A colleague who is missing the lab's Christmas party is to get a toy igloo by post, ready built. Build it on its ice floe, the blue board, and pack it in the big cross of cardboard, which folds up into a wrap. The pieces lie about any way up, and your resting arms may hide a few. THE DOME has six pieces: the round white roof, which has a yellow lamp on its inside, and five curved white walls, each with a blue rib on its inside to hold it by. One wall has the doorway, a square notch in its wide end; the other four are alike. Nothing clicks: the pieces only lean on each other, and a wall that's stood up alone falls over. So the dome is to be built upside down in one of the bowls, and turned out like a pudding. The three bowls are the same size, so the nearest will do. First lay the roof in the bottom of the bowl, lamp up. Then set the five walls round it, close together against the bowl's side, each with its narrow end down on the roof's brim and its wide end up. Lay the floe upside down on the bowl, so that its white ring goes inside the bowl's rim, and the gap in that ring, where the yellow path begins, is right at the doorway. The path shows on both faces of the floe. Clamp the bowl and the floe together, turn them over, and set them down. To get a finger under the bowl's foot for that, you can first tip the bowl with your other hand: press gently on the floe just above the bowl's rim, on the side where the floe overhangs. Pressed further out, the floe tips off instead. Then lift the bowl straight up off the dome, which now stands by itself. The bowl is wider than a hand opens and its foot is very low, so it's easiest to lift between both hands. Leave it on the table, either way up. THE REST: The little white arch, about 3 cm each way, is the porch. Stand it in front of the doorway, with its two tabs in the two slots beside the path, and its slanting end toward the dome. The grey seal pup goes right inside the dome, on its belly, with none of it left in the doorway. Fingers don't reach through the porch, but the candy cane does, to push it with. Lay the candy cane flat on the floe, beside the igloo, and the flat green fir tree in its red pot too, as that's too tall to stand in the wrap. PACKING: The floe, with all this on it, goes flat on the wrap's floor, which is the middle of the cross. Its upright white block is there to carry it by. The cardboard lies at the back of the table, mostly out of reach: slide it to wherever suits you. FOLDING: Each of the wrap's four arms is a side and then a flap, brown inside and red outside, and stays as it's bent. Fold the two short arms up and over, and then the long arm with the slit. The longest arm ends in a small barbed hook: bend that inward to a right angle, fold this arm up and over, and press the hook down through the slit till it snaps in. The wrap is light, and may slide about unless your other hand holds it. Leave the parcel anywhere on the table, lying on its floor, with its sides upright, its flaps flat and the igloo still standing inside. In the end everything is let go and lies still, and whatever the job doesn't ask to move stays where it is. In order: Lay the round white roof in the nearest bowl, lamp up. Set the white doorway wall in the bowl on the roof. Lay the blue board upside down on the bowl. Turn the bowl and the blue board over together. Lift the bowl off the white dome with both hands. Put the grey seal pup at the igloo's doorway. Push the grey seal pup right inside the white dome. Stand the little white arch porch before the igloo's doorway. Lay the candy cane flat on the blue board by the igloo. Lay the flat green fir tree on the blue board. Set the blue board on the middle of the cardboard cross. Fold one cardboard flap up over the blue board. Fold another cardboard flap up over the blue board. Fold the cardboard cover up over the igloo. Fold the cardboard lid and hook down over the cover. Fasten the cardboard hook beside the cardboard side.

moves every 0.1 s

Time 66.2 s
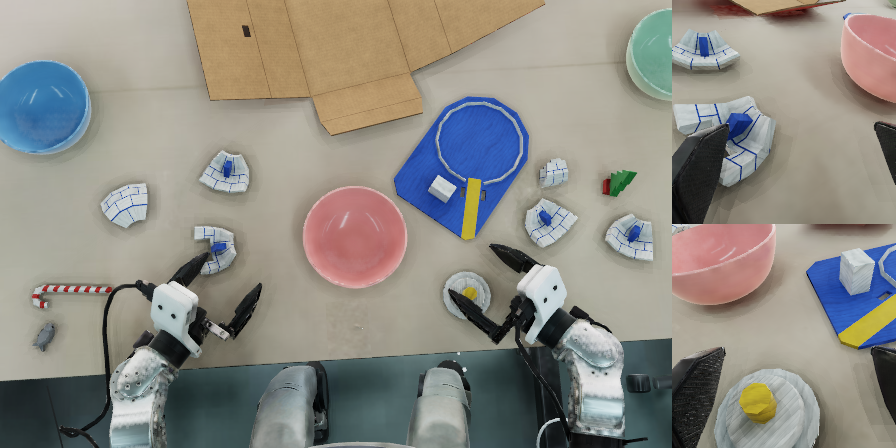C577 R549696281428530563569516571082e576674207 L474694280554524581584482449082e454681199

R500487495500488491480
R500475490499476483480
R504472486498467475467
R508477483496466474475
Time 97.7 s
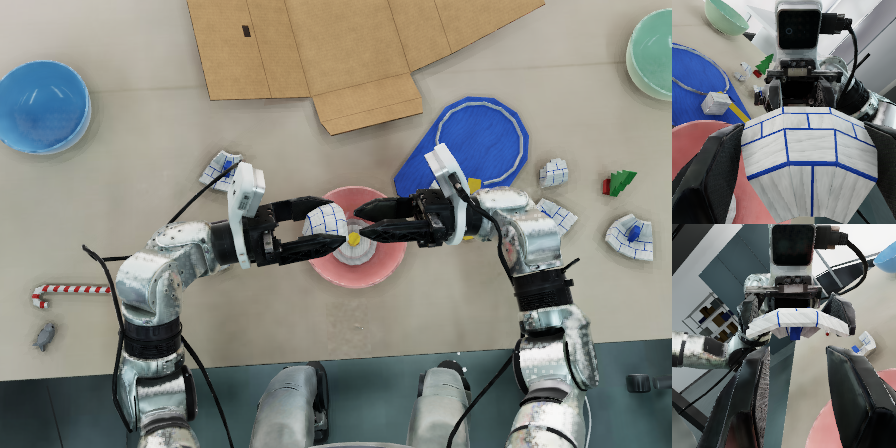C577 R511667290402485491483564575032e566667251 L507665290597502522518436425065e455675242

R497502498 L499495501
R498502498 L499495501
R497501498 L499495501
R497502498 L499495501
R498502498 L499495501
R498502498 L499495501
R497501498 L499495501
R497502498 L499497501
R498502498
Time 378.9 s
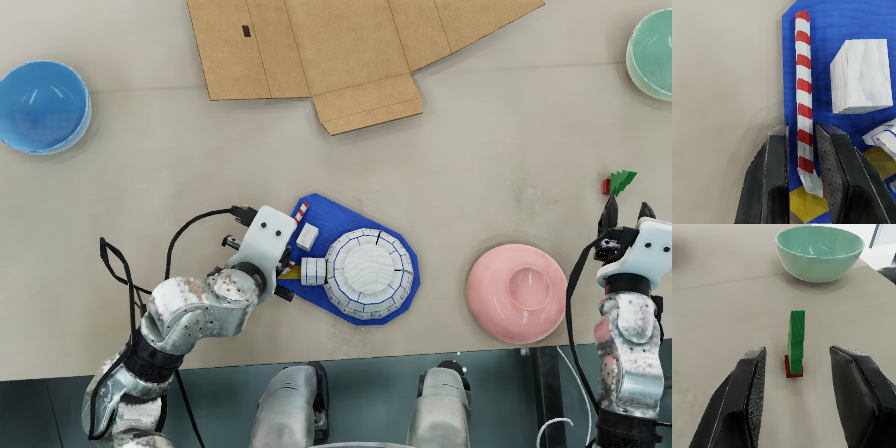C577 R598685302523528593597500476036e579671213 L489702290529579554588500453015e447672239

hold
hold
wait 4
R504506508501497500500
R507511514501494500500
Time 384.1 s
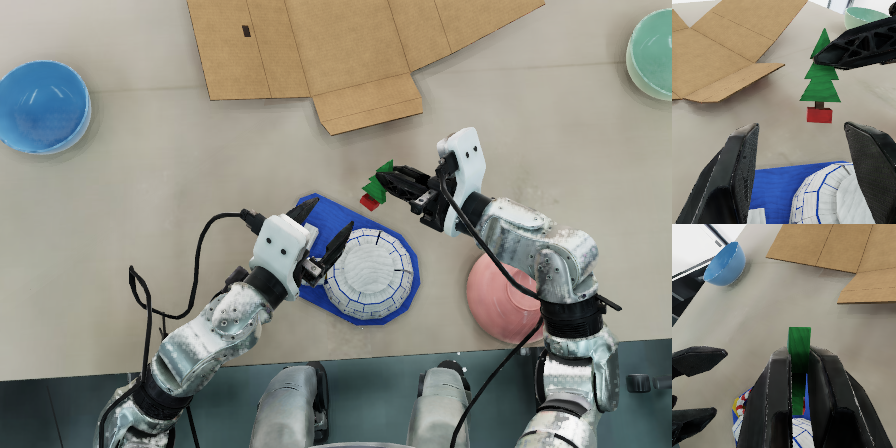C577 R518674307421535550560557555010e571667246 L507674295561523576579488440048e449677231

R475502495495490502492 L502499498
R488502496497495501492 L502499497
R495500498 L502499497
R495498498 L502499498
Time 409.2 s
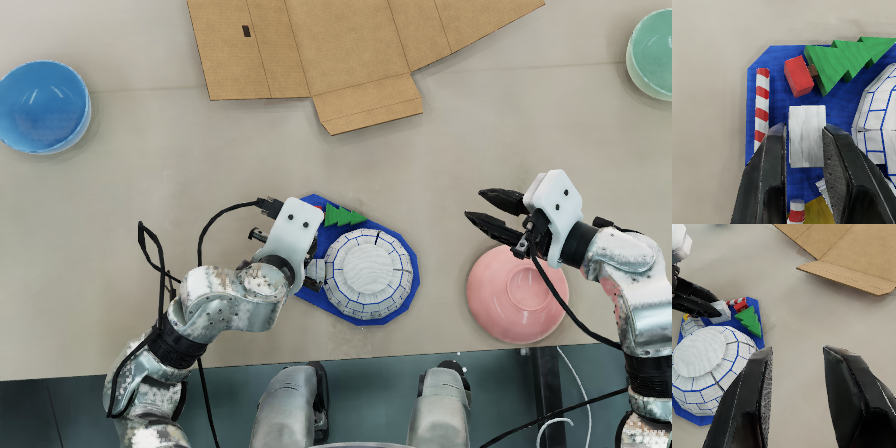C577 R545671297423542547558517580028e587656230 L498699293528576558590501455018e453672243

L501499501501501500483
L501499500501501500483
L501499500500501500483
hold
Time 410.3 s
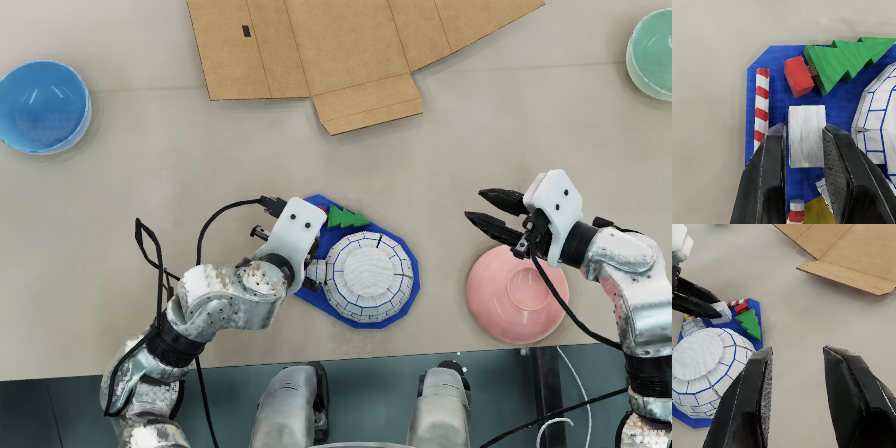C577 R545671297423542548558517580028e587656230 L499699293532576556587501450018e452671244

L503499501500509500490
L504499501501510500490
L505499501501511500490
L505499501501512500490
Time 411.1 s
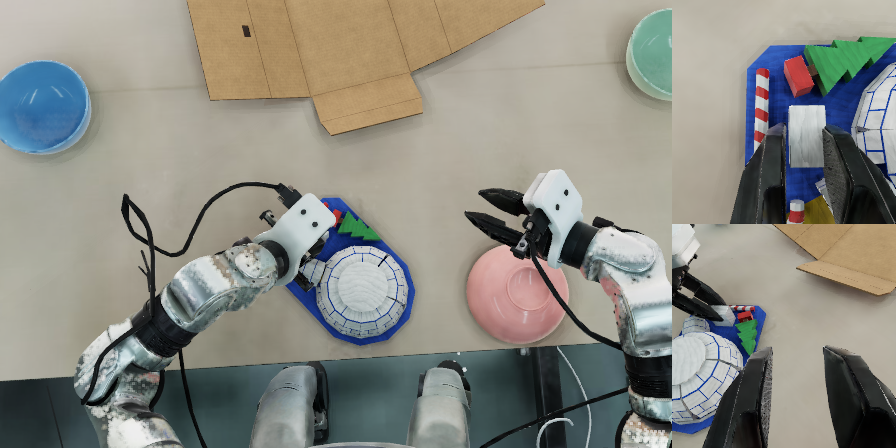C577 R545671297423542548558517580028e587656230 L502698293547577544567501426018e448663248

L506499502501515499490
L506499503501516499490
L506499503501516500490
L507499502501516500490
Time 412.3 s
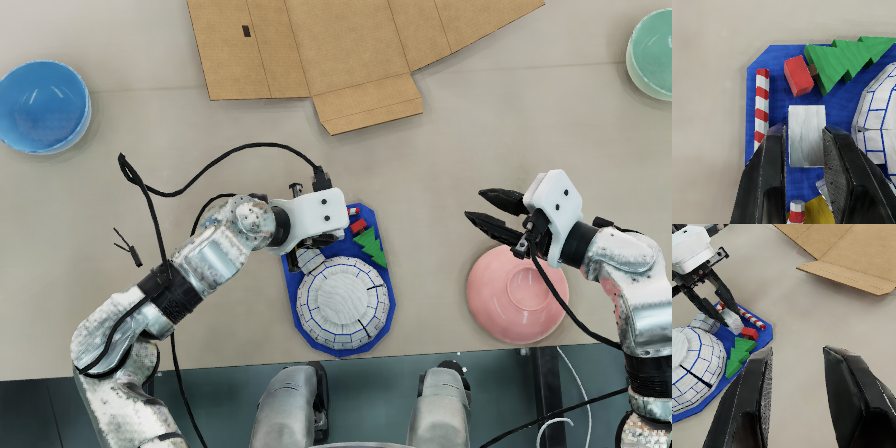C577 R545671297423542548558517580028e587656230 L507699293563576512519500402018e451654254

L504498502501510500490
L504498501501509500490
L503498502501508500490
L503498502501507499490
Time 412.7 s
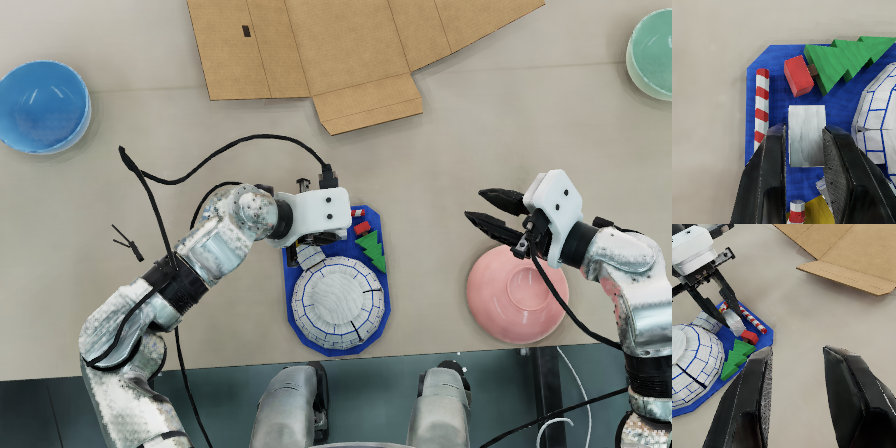C577 R545671297423542548558517580028e587656230 L507699293564576505508500400018e452654255

L502498502501504499490
L501498502
L501498502501501500514
L501498502501501500511
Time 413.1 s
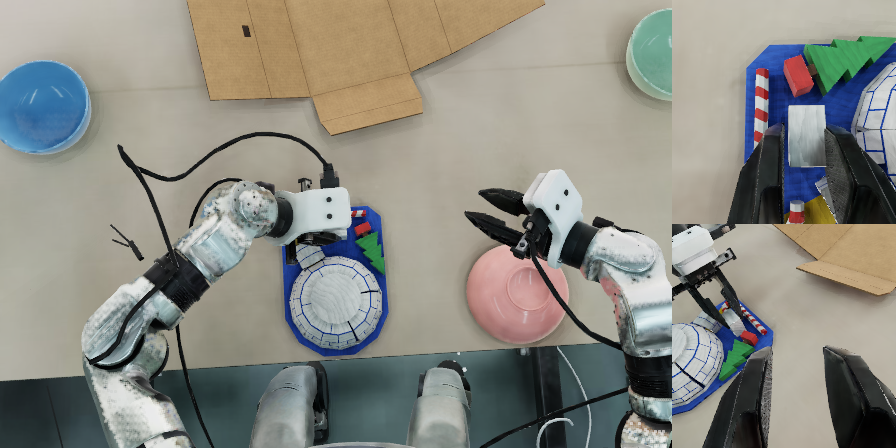C577 R545671297423542548558517580028e587656230 L507699293564576503506500400024e453654256

L502498502501500500507
L502496503
L502496503
L502496503
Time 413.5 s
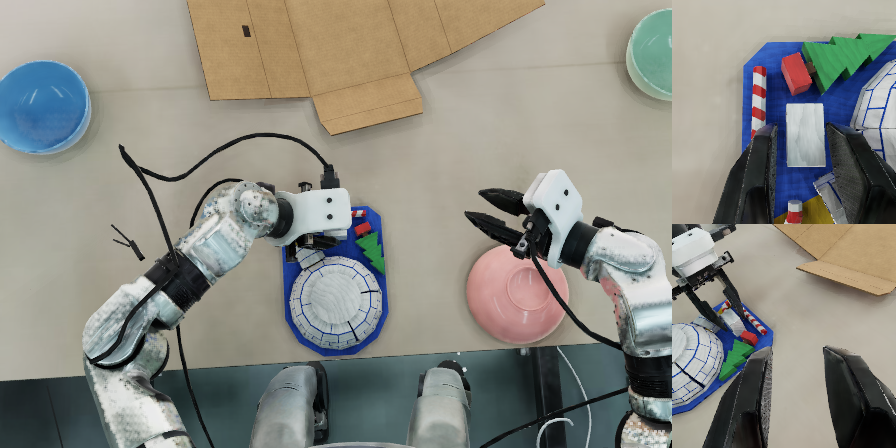C577 R545671297423542548558517580028e587656230 L507699293564577503506499400028e453654256

L502496503
L502496503
L502496503
L502496503
L502496503
L502496503
L502496503
L502496503
L502496503
L501497503
L501497503
L501497503
L502497502
L502497502
L501497502
L501497502
L501497502
L501497502
L501497502
L501497502
L501498501
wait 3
R482511506501492499500 L496492500
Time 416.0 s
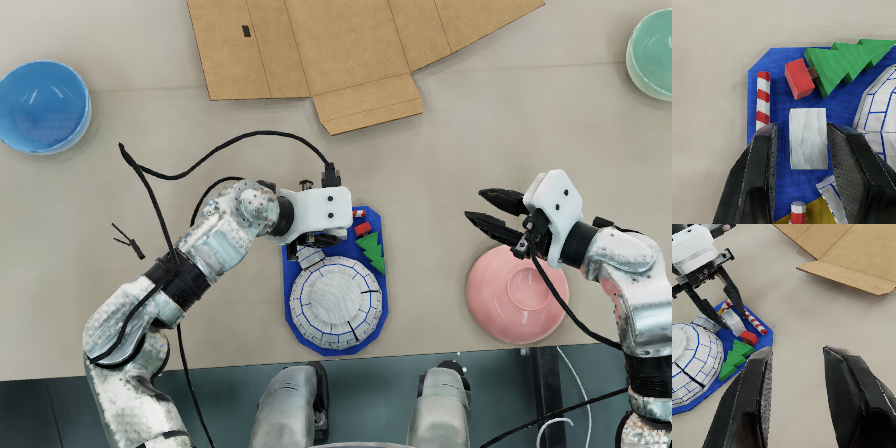C577 R544672297422542547557517580028e586656232 L508698293564576504505500400028e453653256

R464522511501483498500 L492485500
R447532510501475493500 L486477500501500499500
R441540503500471488500 L484472499501499498500
R440541495501467482500 L482472503508495495500
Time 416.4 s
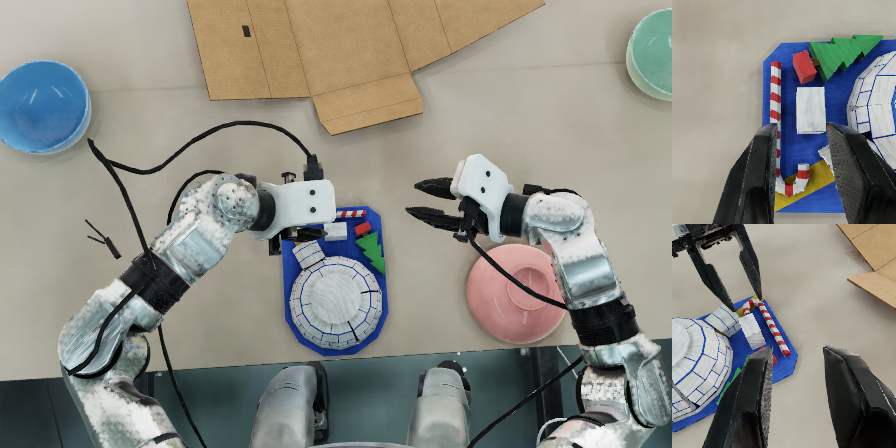C577 R525680299414546523532511594028e578660245 L502690294565576508507505400028e448650253

R442540490503465478500 L481475507515491492500
R454535487504469477500 L476480511523486492500
R465531487504473479500 L473481513527484493500
R482519491502484486500 L468480512530484496500
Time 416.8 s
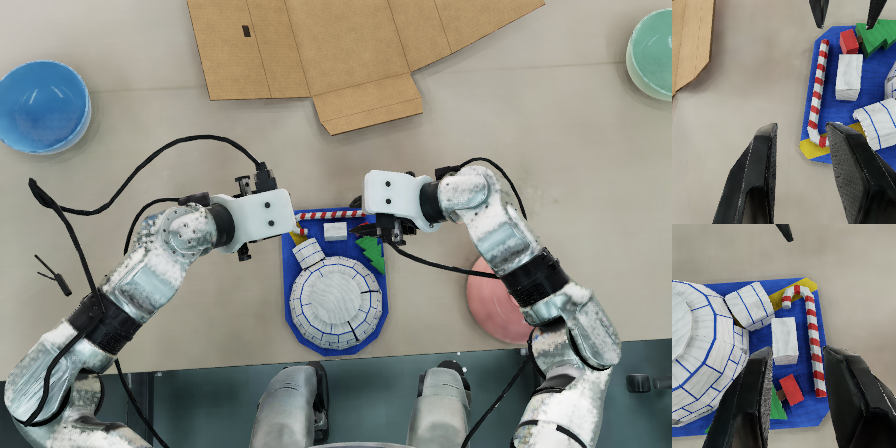C577 R509690295423564497498502600028e568659255 L491685298564566539525530408028e438648243

R493510496501492493500 L465479511531485498500
R499503499501497498500 L465481507530487502500
R497499500 L467482504529488504500
R496498500 L473485501524491505500
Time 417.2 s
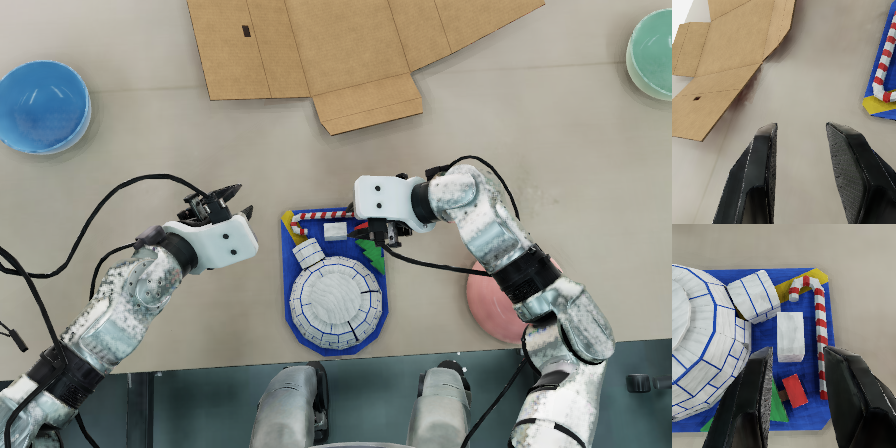C577 R509692294426567495495502600028e566659256 L478680300552550570537560429028e431645231

R496498499 L478487499521493506500
R496498499 L484491498516495505500
R496498499 L486494496513496505500
R496498499 L491498497508498503500
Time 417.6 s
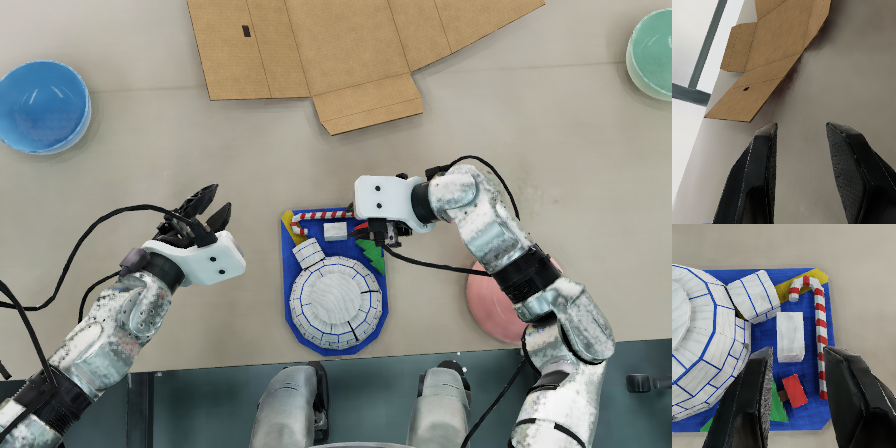C577 R509692294426567495495502600028e566659256 L473676299545538581536575445028e430642226

R496498499 L494501498503499502500
R496498499 L497503499
R496498499 L496504498
R496498499 L495505498
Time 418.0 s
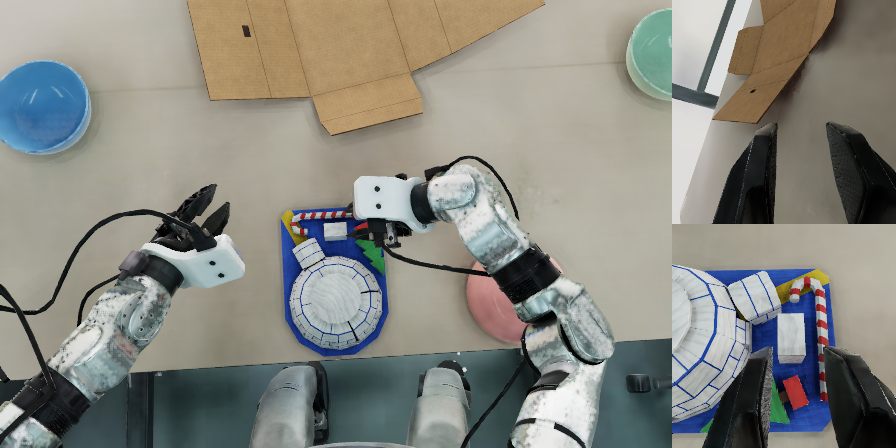C577 R509692294426567495494502600028e566659257 L473675299545536582536577447028e430641225

R497498500 L495505499
R498498500 L495505499
L495505499
L495505499
L495505499
L495505499
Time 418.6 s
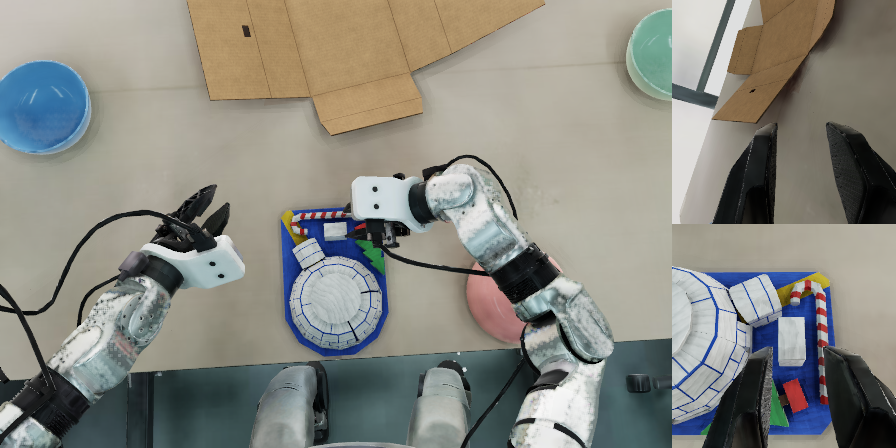C577 R508692294426567494494501600028e566658257 L473676299545536582536577447028e430641225

L495504499
L496503500
L498501500
hold
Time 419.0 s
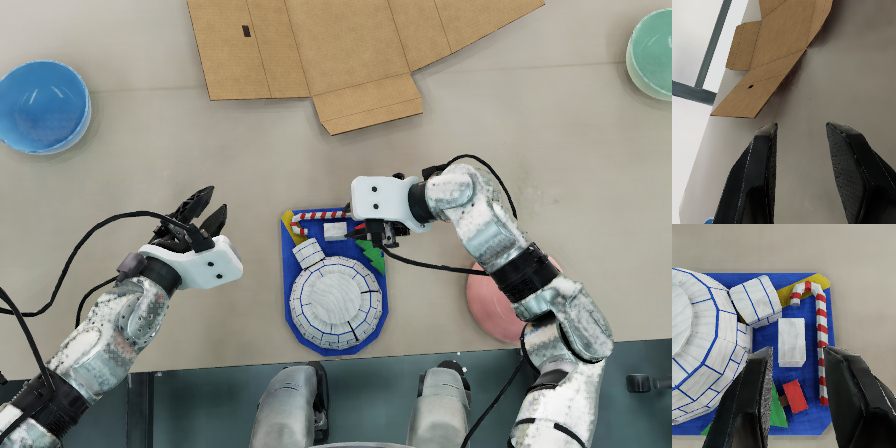C577 R508692294426567494493501600028e566658257 L472676299544537582536576446028e430641225

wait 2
R496508499500500496500
R493514498500500492500
R494513498500500493500
R496513499500501493500
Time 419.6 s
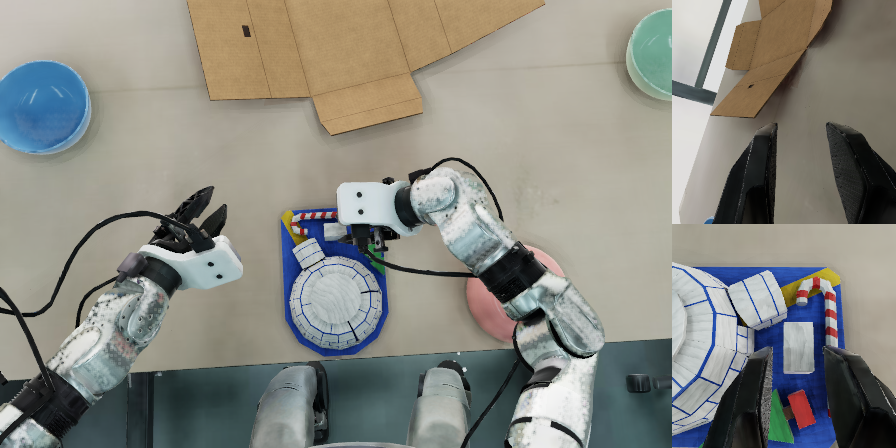C577 R506695293431572493493502600028e563658258 L472676299544537582536576446028e430641225

R496512500500501494500
R496511500500500494500
R499508501500500496500
R500507502501501496500
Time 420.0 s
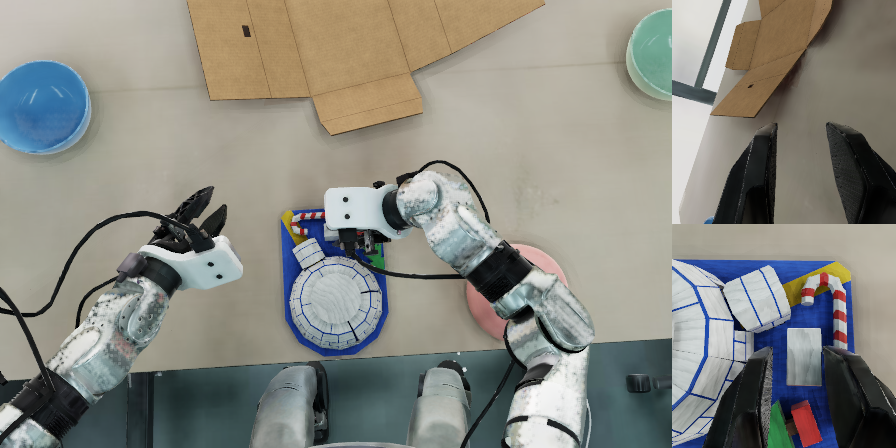C577 R504698293435576493492502600028e561659259 L472677299544537582536576446028e430641225

R499508502501501496500
R498507501500501497500
R498507501500501497500
R499507502500501497500
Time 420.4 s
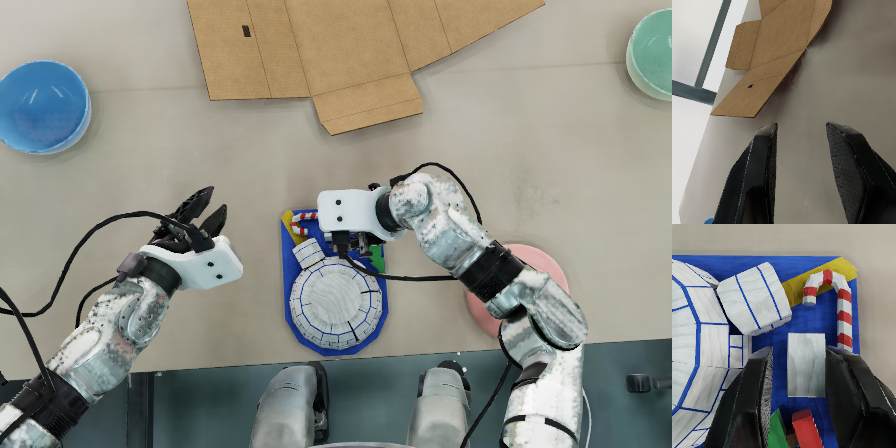C577 R503701292438578493492502600028e560659259 L472677299544537582536576446028e430641225

R500505502
R501503502
R502502502501501499472
R501501502501501499472
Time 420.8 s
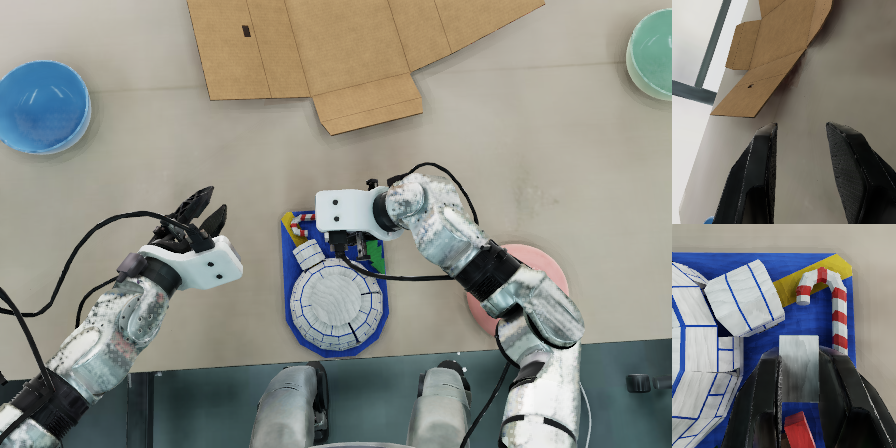C577 R503701293439579494492501600018e559659260 L472677299544537582536576446028e430641225

R501501500500501499483
R501501500500501499483
R501501500500500500483
hold
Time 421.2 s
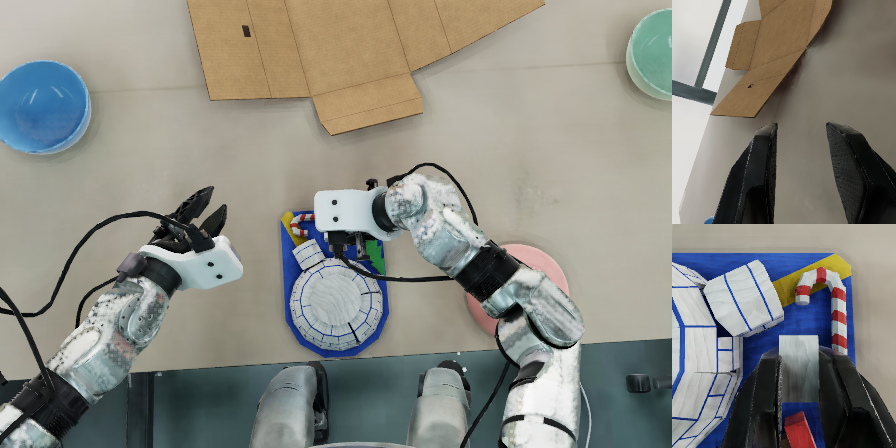C577 R503701293439579495493501600018e559659260 L472677299544537582536576446028e430641225

R502501500
R502501500
R502501500
R502501500
R502501500
R502501500
R502501500
hold
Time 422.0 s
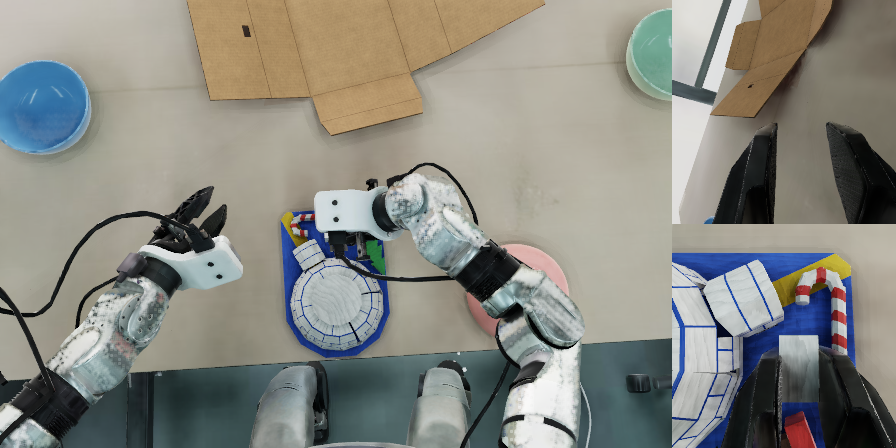C577 R503701293439579495492501600018e559659260 L472677299544537582536576446028e430641225

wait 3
R500499500
R500497500
R500495500
R500493500
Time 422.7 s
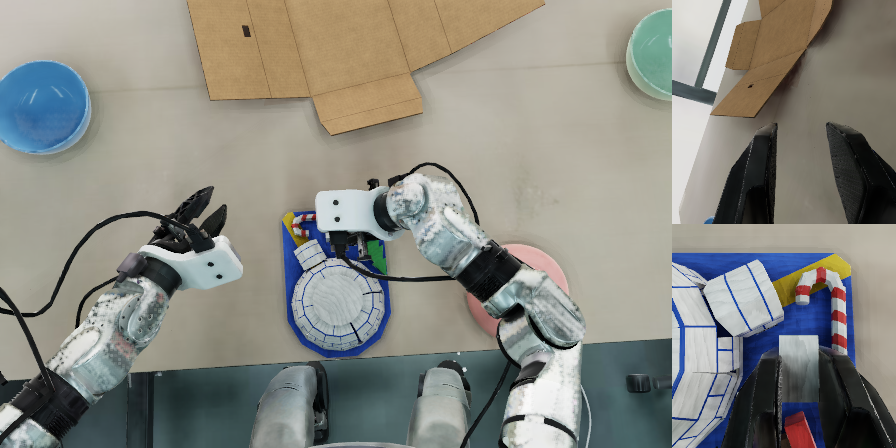C577 R504701293440579495493501600018e559659260 L472677299544537582536576446028e430641225

R501491501
R501489501
R501486502500501501490
R501484502
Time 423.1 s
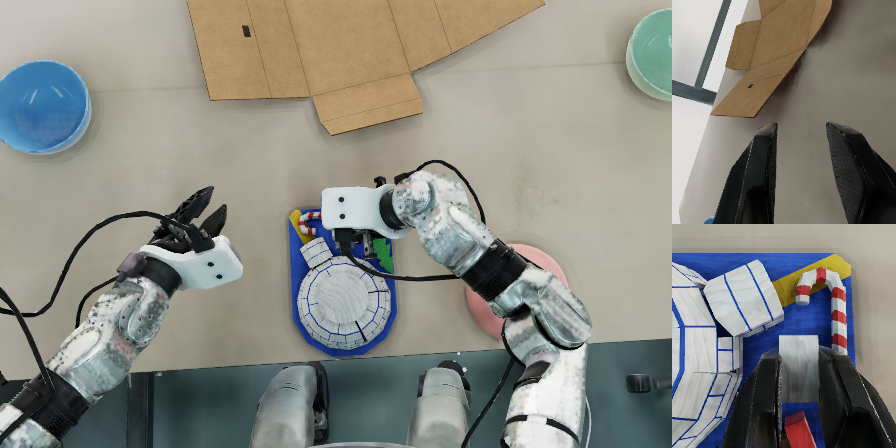C577 R506699294441581495494502600018e561658260 L472677299544537582536576446028e430641225

R501484502500501502490
R501484501501501503490
R498487501
R496490500
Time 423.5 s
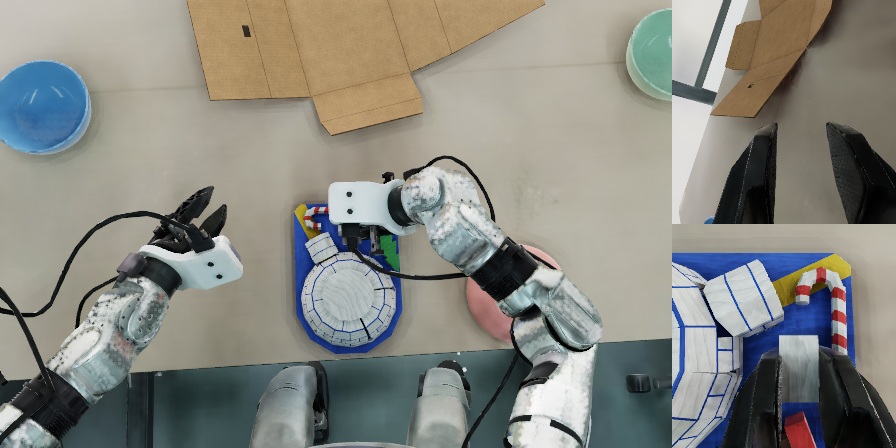C577 R508696294441580497496501600018e562656260 L472677299544537582536576446028e430641225

R495494500
R495494500
R496494500
R496494500
R495495500
R495495500
R495495500
R496494500
R496495500
R496495500
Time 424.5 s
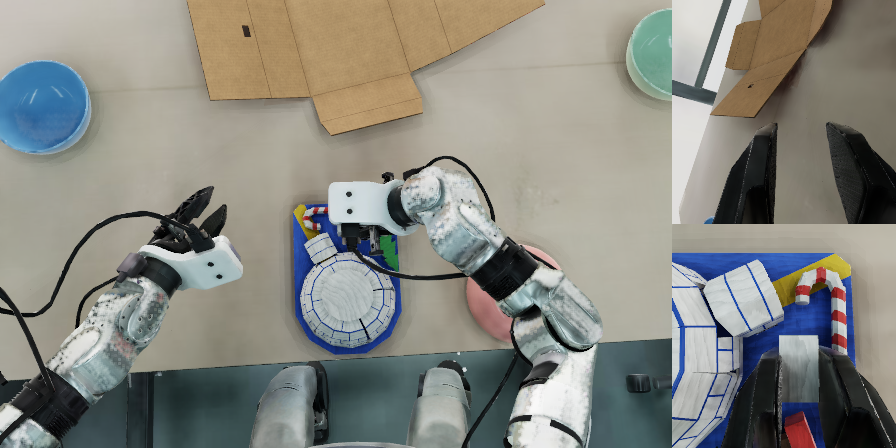C577 R507696294440580496496501600018e562656260 L472677299544537582536576446028e430641225

R496495500
R496495500
R496496500
R497496501
R497496501
R497496501
R497496501
R497496501
R497496501
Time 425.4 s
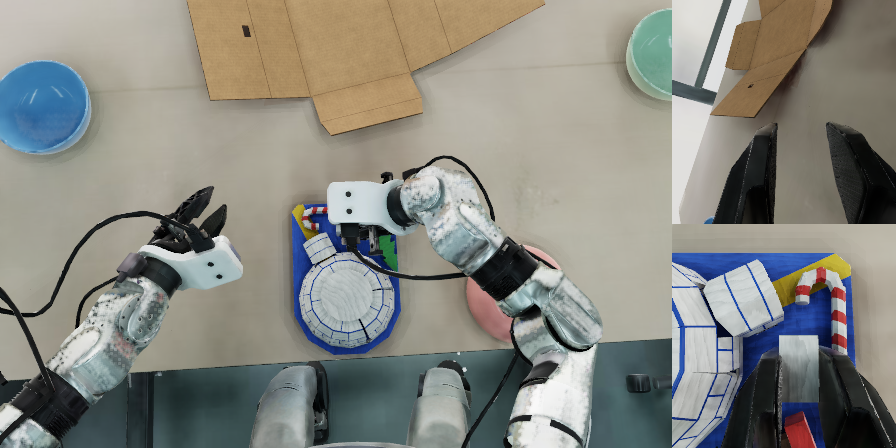C577 R507696294439579496496501600018e562656260 L472677299544537582536576446028e430641225

R498497500
hold
hold
hold
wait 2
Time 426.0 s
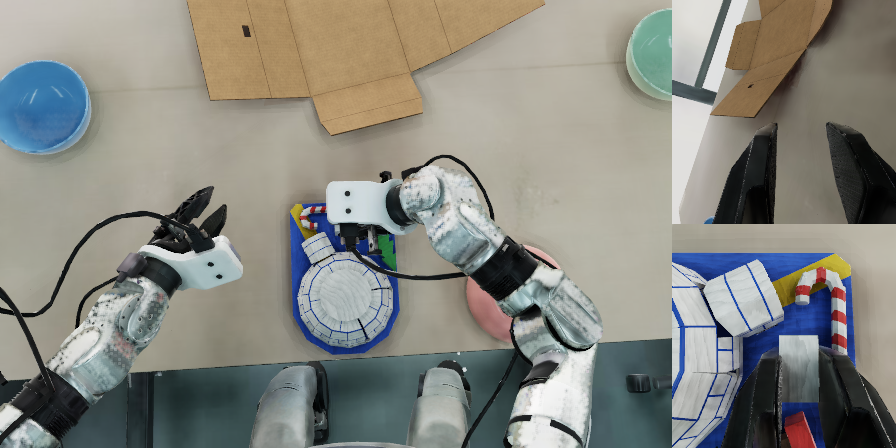C577 R506695294439579496495501600018e562656260 L472676299544537582536576446028e430641225

hold
hold
R505497501500502500490
R511494502500504500490
R515492503501505500490
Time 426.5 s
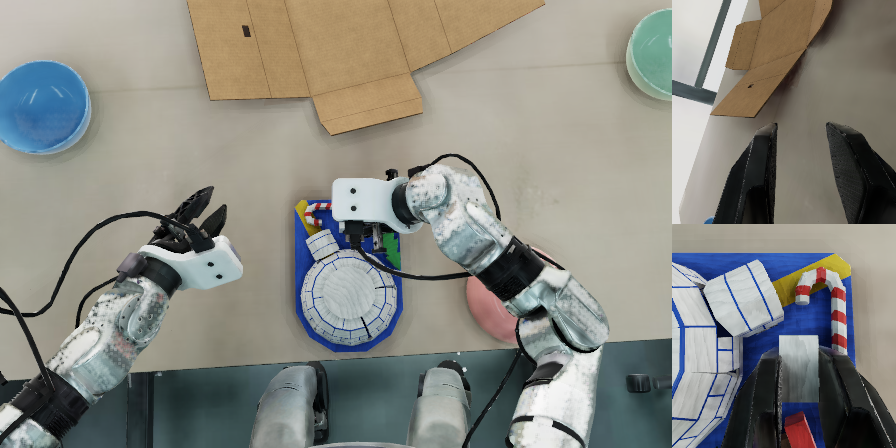C577 R509693295439579499498500600018e564655259 L472676299544537582536576446028e430641225

R517492503501505500490
R520490503500506500490
R522488503499507501490
R524487502499508501490
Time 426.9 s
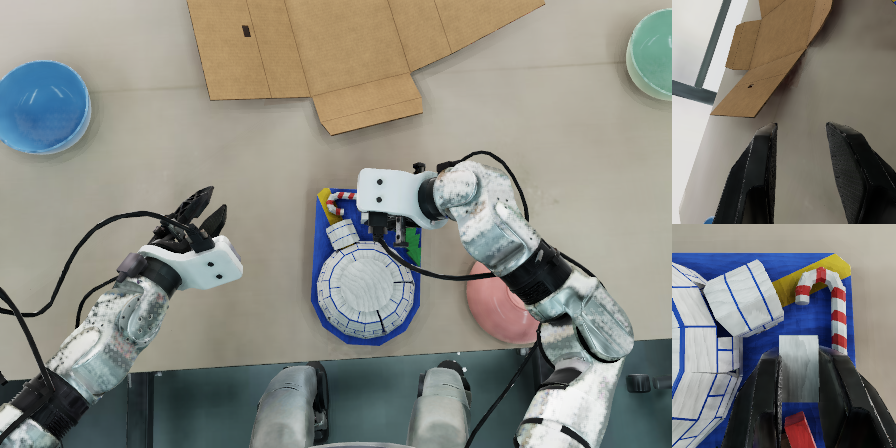C577 R516689297439579505506499600018e569653257 L472676299544537582536576446028e430641225

R524487502499508501490
R527486503499509500490
R530485504499510500490
R533485504499511500490 L501501502500500501500
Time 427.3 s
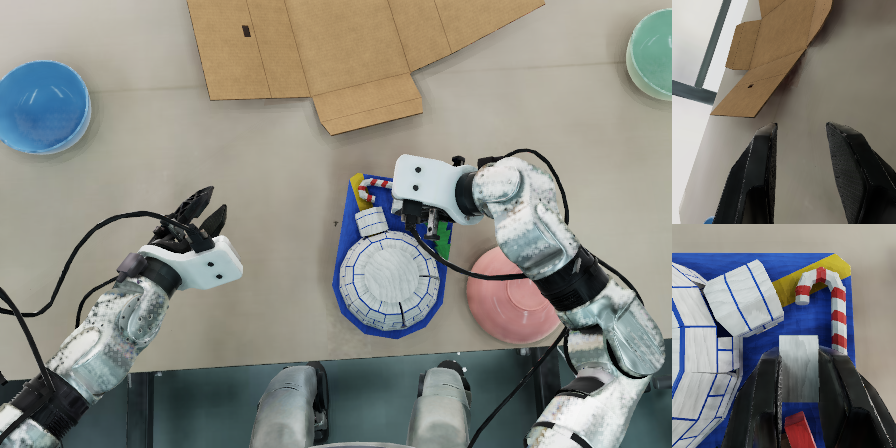C577 R526683299440579512518499598018e575649254 L472677299543537582536576446028e430642225

R533484503499511501490 L502502504
R533484503499511501490 L510508515501501507500
R533484503499511501490 L516513525502501512500
R522491502499508501490 L511512520501500512500
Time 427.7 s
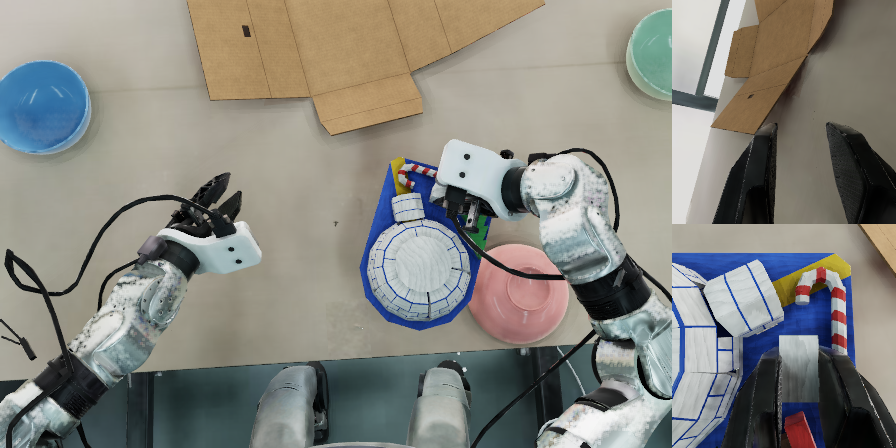C577 R537677301442579519530498596018e579646251 L476679304543539582530579447028e432647231

R522494502499508501490 L510514518500498512500
R524494502499509500490 L517514521501498512500
R526493502499509500490 L521513521502499511500
R526494502498509500490 L519514519503497512500
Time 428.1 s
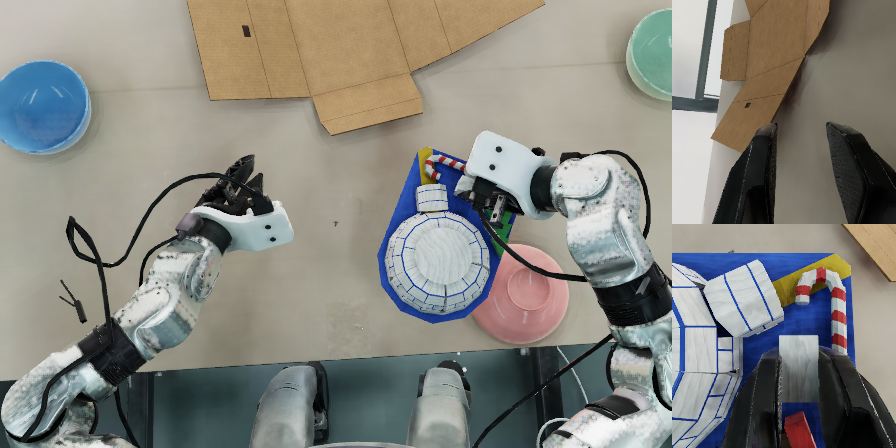C577 R543675302443579524537498593018e581644249 L482682311537543582522582448028e436652239

R529494502498510500490 L525514518503496511500
R527495502499510500490 L525511516503497509500
R529493502499510501490 L524509515504496509500
R531493502499511501490 L528509514506495509500
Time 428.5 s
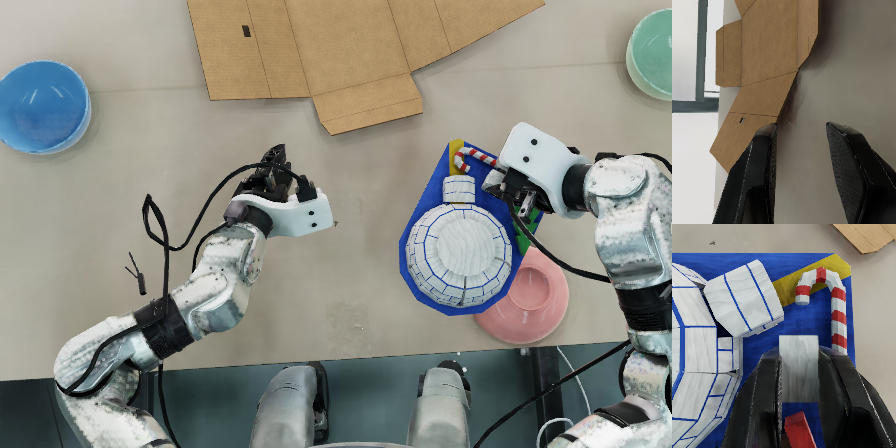C577 R553672303446579530548499588018e583641246 L493688316529545584515585450028e447658249

R528494502500509500490 L526506510505497507500
R527495501500509500490 L520504509505496506500
R530495501499510500490 L523503508506496505500
R535495501499512500490 L529502505507498504500
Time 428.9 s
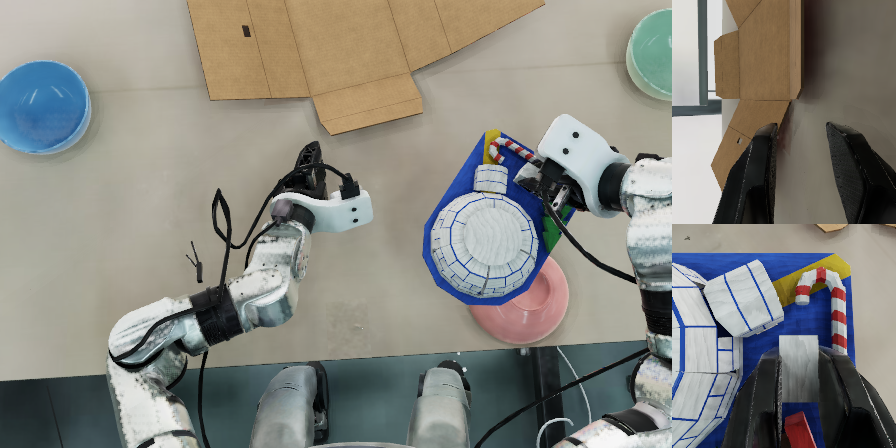C577 R561669304449579535557499582018e585639244 L502692319523543587512587453028e457662254

R534496501499512500490 L521500505507497505500
R525497500500508499490 L513497504505498503500
R523499500499507499490 L508494504504500502500
R522499499499507499490 L504493503503501501500
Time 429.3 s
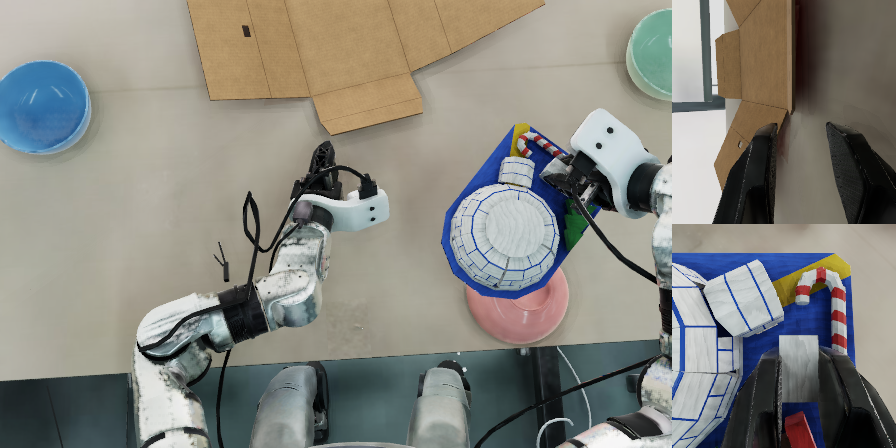C577 R568668305451578539563501577018e585638243 L505694320518542589511589456028e463664256

R523500500499508499490 L506492502503502501500
R519500499499506498490 L507492501503502501500
R517501499499505498490 L507492501503502501500e503502500
R516500499500505498490 L507493501503502501500
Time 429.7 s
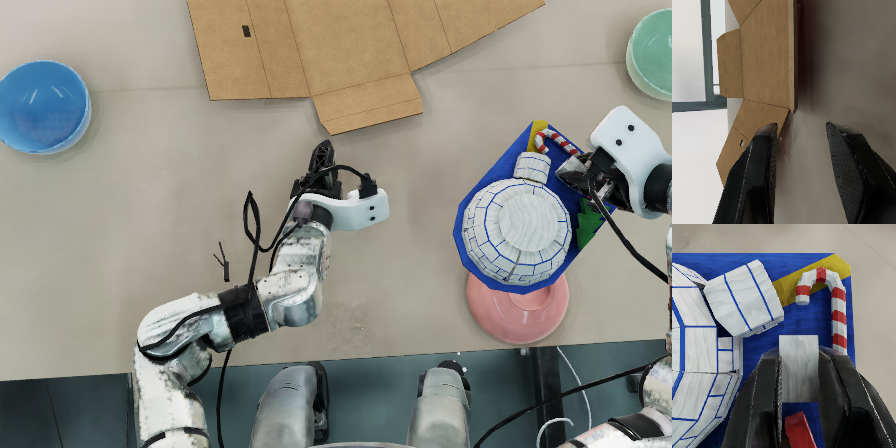C577 R572667305453578542567501574018e586638243 L505693320518542589510589456028e463664256

R517500499500505497490 L507493501503502500500
R517500499500505497490 L506494501502502500500
R518502499499505498490 L507495500
R517502499499505498490 L507495500
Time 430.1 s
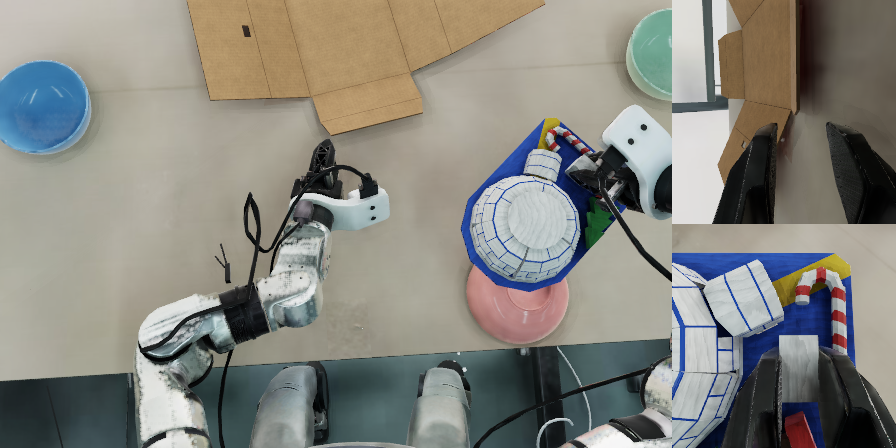C577 R575667306455578544570501571018e586637242 L505693320518541589510589456028e463664255

R513502498499504498490e501493497 L506494500
R509502498499502498490e501494497 L506494500502502500500
R506503498 L506494500502502500500
R504504498 L506494500502502500500
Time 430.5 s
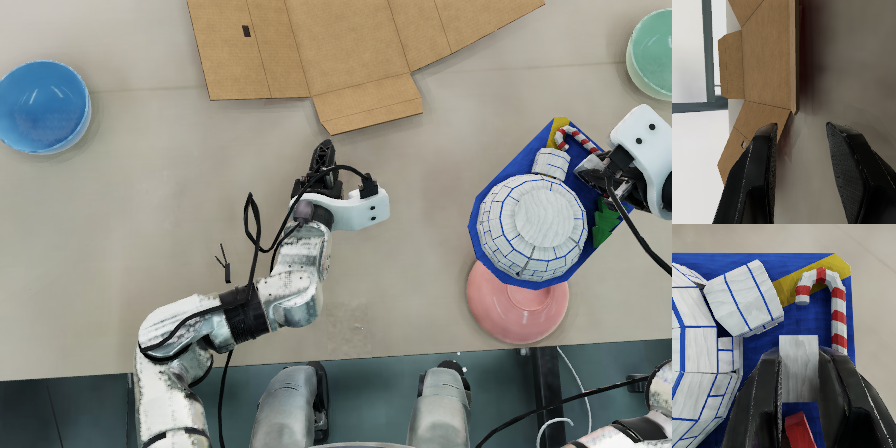C577 R577666306456578544571499571018e586636242 L505693320518542589510589456028e463664255

R504503498 L506494500502502500500
R505502498 L506494501502502500500
R505503498 L506495501
R505503498 L505496501
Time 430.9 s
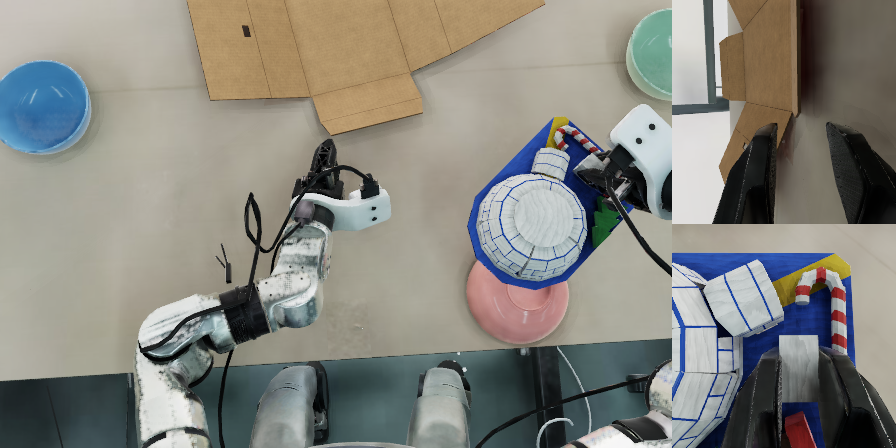C577 R577666306456578544571499571018e586636242 L505693320519541589510590457028e463664255

R505503498 L504496501
R505503498 L504496501
R505503498 L504496501
R505503498 L504496501
R504502499 L504496501
R503501499 L504496501
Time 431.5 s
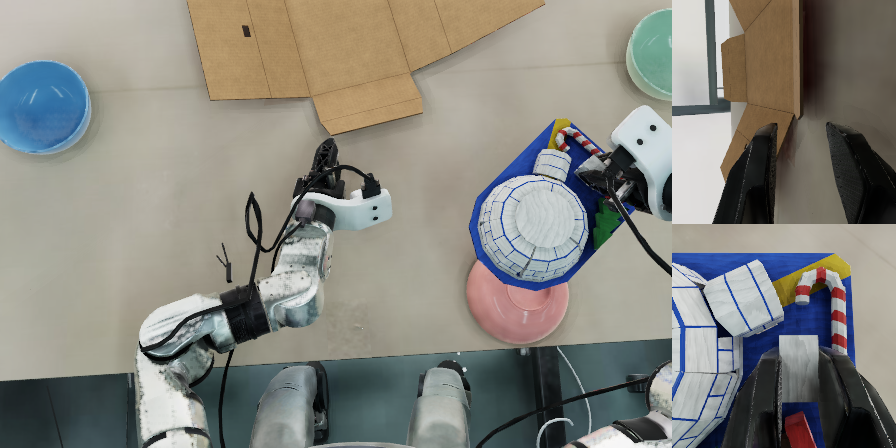C577 R577667306457579544571500570018e586636242 L506692320519541589510590457028e463664256

R502500499 L503498500
hold
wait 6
L501503508501500500495
L503507514500500500495
